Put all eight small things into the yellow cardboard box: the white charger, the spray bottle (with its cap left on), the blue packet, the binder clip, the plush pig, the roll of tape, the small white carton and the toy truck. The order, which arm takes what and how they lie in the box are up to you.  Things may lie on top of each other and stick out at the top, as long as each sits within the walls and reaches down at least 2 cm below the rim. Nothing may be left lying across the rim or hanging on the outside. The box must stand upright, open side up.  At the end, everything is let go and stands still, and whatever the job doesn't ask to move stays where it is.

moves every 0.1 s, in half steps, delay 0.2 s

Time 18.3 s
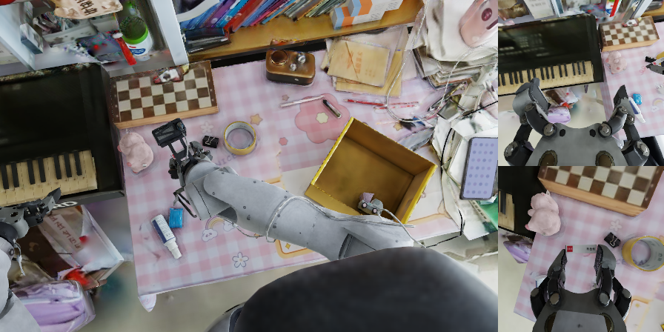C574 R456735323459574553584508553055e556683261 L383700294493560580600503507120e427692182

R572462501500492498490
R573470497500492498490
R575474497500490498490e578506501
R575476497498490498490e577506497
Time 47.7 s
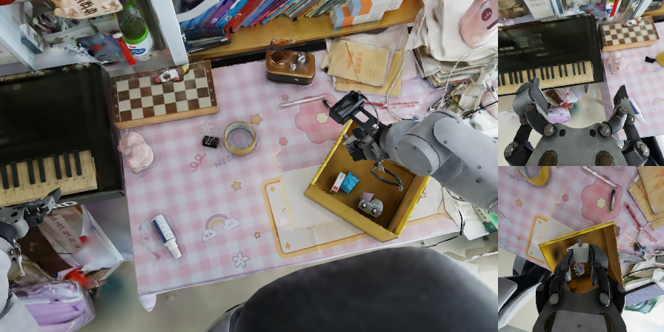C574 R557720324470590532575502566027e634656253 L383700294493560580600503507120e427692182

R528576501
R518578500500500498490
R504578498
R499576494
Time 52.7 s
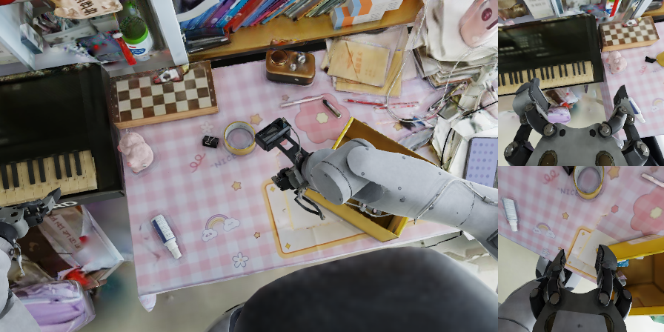C574 R514720306466591524576512564059e610668268 L383700294493560580600503507120e427692182

R431504472496500503500
R431506470
R431506472496498503500
R429506469496498503500
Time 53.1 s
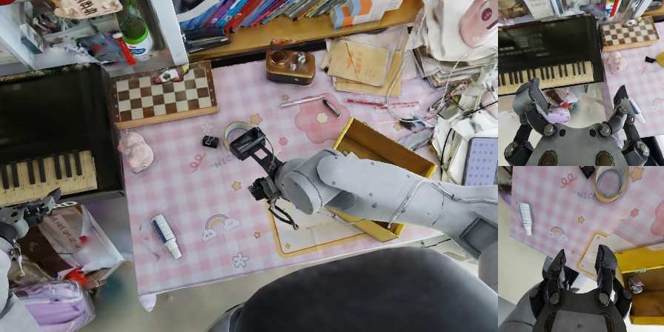C574 R501721300464591522576515563059e600671271 L383700294493560580600503507120e427692182

R431508472496500503500
R429510469
R431512470496500503500
R431512468496500503500
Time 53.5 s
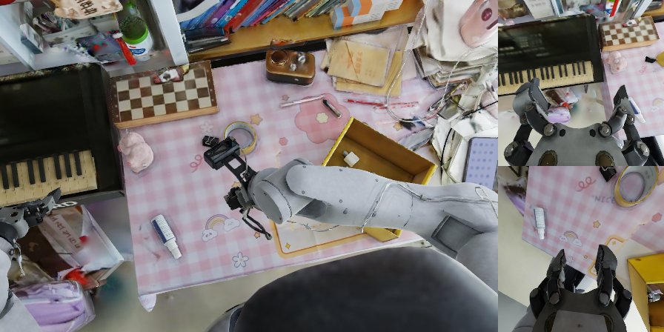C574 R488723295462591520576518562059e589674272 L383700294493560580600503507120e427692182

R433512468494500503500
R431514468
R433516470496500502500
R433518468496498503500
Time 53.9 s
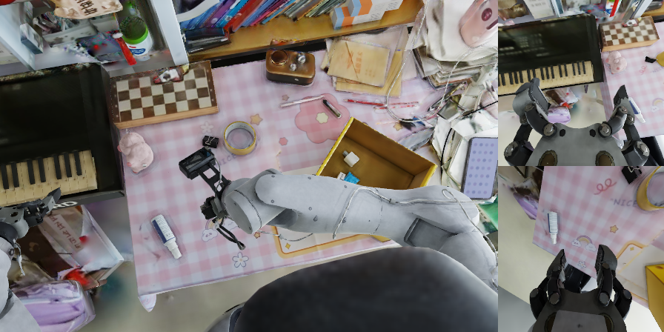C574 R473726289460590517576522561059e576677271 L383700294493560580600503507120e427692182

R433518470496500503500e439522471
R435522468494500501500e438524466
R434524464492500503500
R436528466494500503500
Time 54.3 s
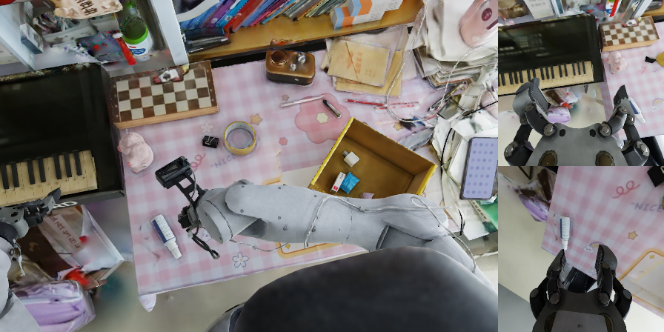C574 R462729285459590516576524561059e566679268 L383700294493560580600503507120e427692182

R441528471
R464518480
R476522485498500502500
R479530491e479518469
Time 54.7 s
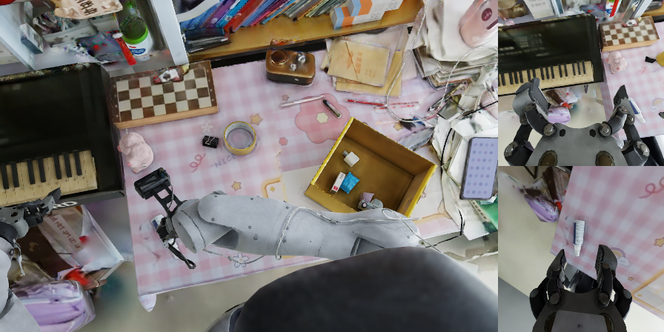C574 R450734280458590513576527559059e555682262 L383700294493560580600503507120e427692182

R481532488496500502500e479516469
R484526484494500501500
R487520490
R489516493
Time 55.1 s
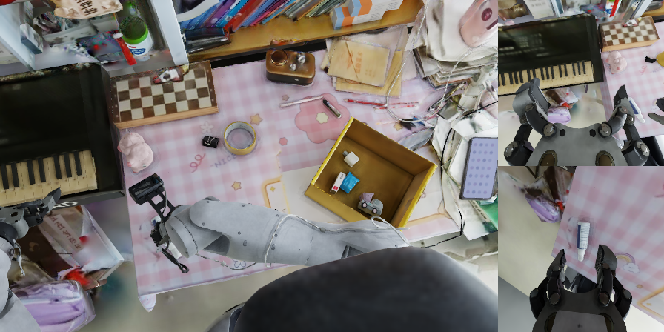C574 R447739278457589513576528559059e551684257 L383700294493560580600503507120e427692182

R491512495
R491512495
R493512495
R493512493
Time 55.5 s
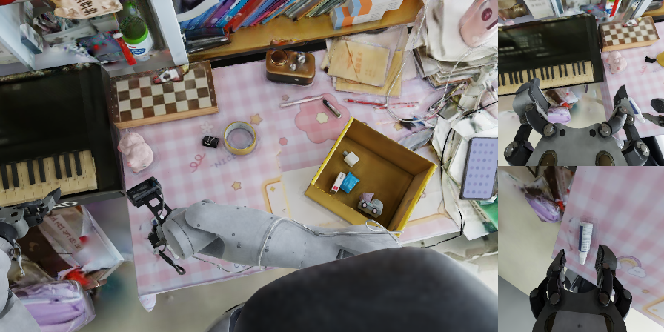C574 R444743278457590512576528559059e549684255 L383700294493560580600503507120e427692182

R495508495
R497504496
hold
hold
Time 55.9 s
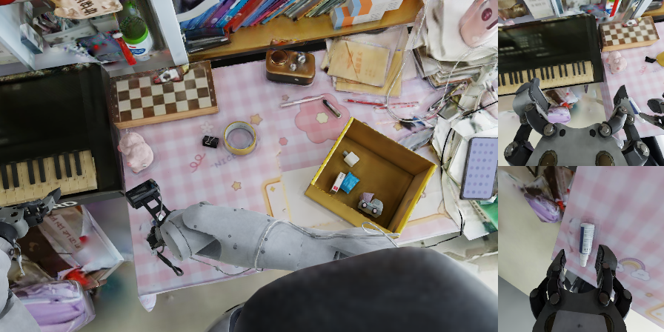C574 R443744277457590512576528559059e548684254 L383700294493560580600503507120e427692182

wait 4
R498530500498500502500
R498560500
R504578498
R502554496
R502522496498500498460
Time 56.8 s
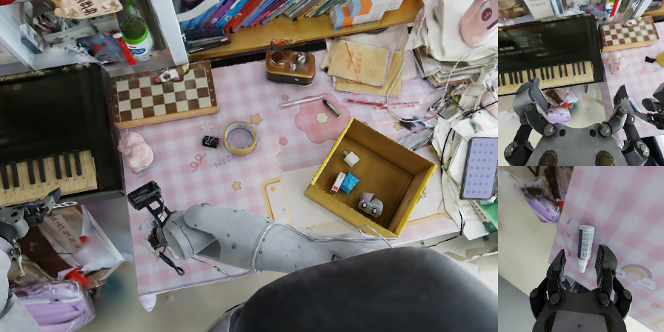C574 R443753277456589511575530559059e547685252 L383700294493560580600503507120e427692182

R498502500498500500460
R498500500500500500460
R500500502500500500471
R502500502500500500471
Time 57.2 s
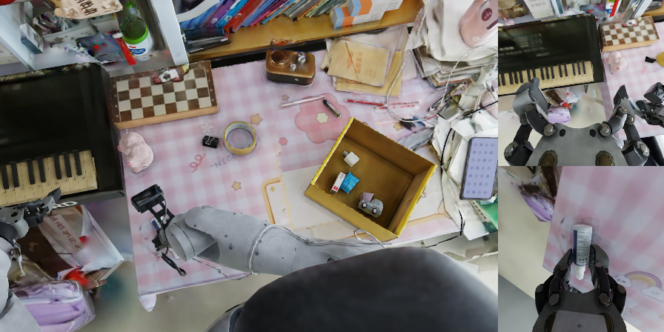C574 R443756276456589510575530559030e545686250 L383700294493560580600503507120e427692182

R502500502500500500472
R502482502
R502462502
R499432506
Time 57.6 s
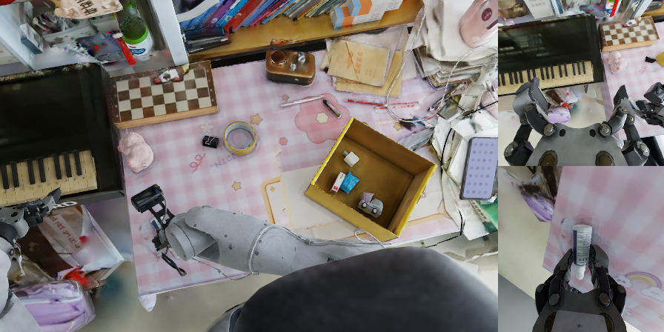C574 R443756276456589510575530559030e545686251 L383700294493560580600503507120e427692182

R499414508
R499440508
R499476508
R505500505
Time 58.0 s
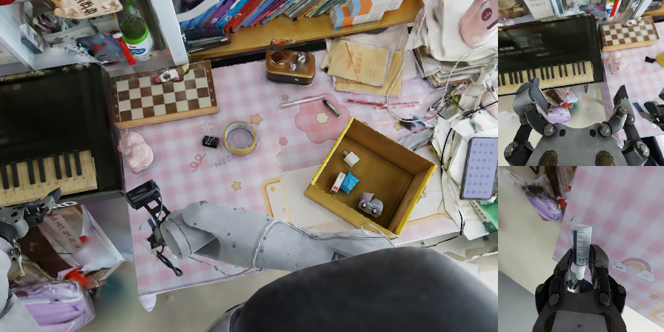C574 R442742276456589510575531559030e547684254 L383700294493560580600503507120e427692182

R503500504
R503500504
R503500504
R503500504
R503500504
hold
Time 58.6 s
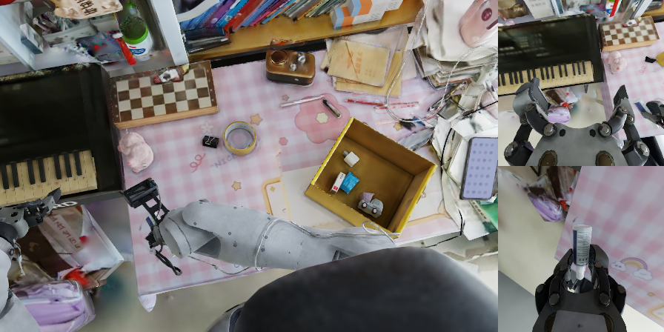C574 R443742277456589510575531559030e548684255 L383700294493560580600503507120e427692182

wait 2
R512476503502500498490
R522454505
R537448514504500498490
R552458518504500497490
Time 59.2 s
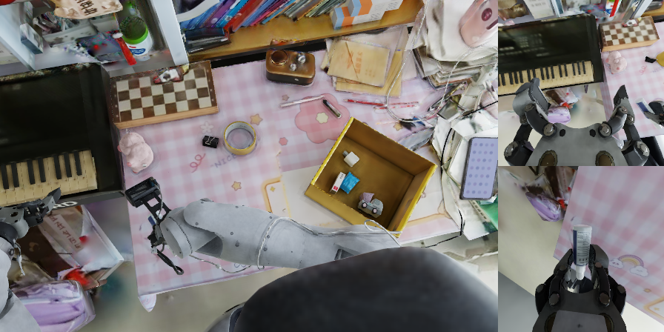C574 R445740277457590510576529559030e549683256 L383700294493560580600503507120e427692182

R564468522505500495490
R566472522505500495490
R566476524504500497490e554502517
R568478524504500497490e555502515
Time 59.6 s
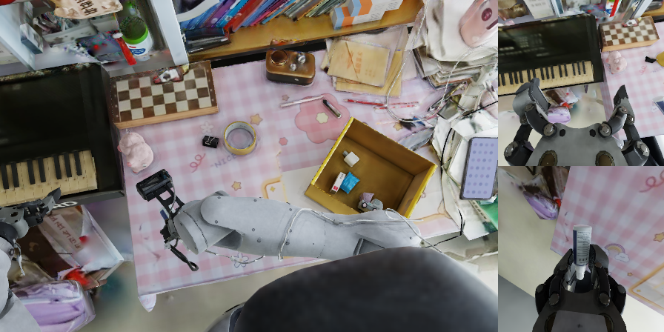C574 R456731280460591512576525559030e559682263 L383700294493560580600503507120e427692182

R568482520502500496490
R570486522503500494490
R569486526505500495490
R570486524505502495490
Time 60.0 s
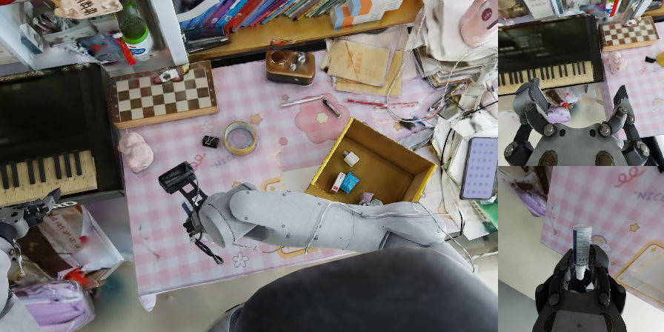C574 R470727284463592514577522561030e570682266 L383700294493560580600503507120e427692182

R572486525504502497490
R572486525504500497490
R572490523503500494490
R572490523503500494490e563472516
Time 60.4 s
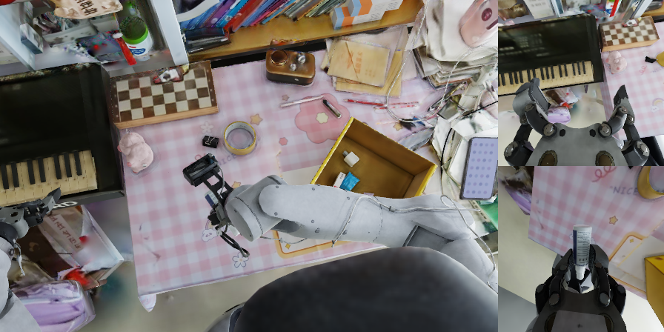C574 R482725287466593516577518561030e580680269 L383700294493560580600503507120e427692182

R572490525505500495490e565468514
R573490527507500495490
R572492525505500495490
R572492523503502494490
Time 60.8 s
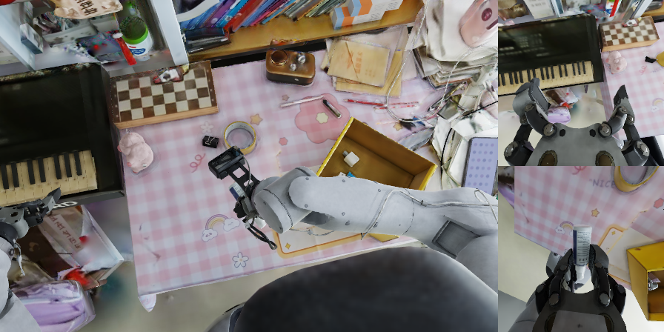C574 R496723291469593518577514562030e592675271 L383700294493560580600503507120e427692182

R572492523505502495490
R572492523e563464497
R572494521502500496490e563460495
R577494527505500493490
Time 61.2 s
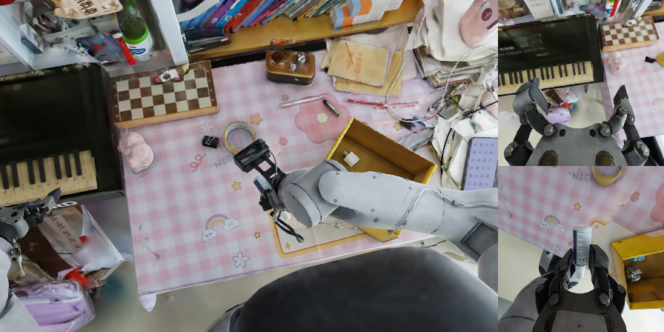C574 R509722295472594520578510562030e603671269 L383700294493560580600503507120e427692182

R574496525505500493490
R572496523505502495490
R572496523504502497490
R574498521502502496490e553464476
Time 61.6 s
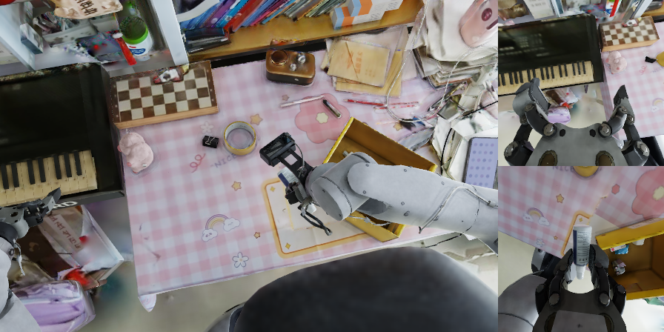C574 R525721300476594523578504563030e616664266 L383700294493560580600503507120e427692182

R574502521503502494490e551462478
R576502525505500493490
R574502523505500495490
R574504521503502494490
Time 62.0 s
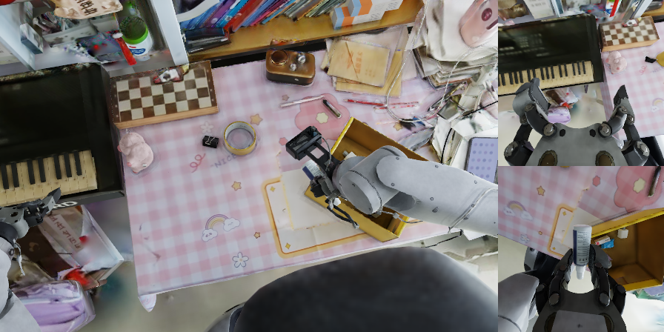C574 R539721304479595525578500563030e625659261 L383700294493560580600503507120e427692182

R574508521503502494490
R572512521503502494490
R574516519503502494490
R574518519503502494490
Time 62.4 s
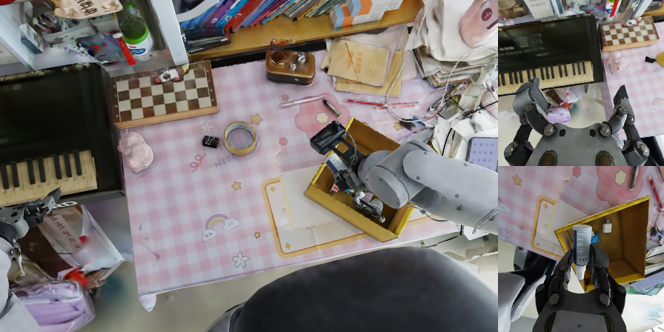C574 R553722308483595527577496563030e633654255 L383700294493560580600503507120e427692182

R572522519503502494490
R570526520502502496490
R570534518503502494490
R571538516503502494490
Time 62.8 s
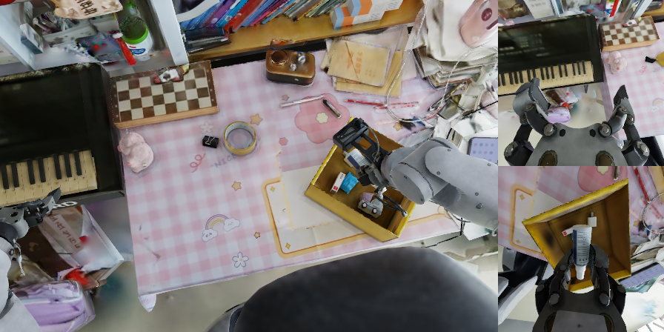C574 R564725311485594530577492564030e637651250 L383700294493560580600503507120e427692182

R561546513503502494490
R557552513
R544564505500502496490
R534566504
